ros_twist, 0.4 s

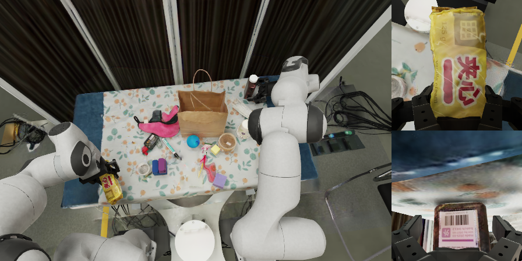R 680 -377 24, 29 79 -54, -94 34 0, 85. L 274 322 122, -32 -12 -94, -36 93 0, 49. Camera 61 -36 1045, 39 -3 -92, -11 -99 -2

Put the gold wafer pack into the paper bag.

right_twist: {linear: {x: -0.073, y: -0.093, z: 0.115}, angular: {x: -0.02, y: 0.19, z: -0.14}}
right_gripper: {position: 0.068}
left_twist: {linear: {x: 0.000, y: 0.000, z: 0.000}, angular: {x: 0.00, y: 0.00, z: 0.00}}
left_gripper: {position: 0.048}
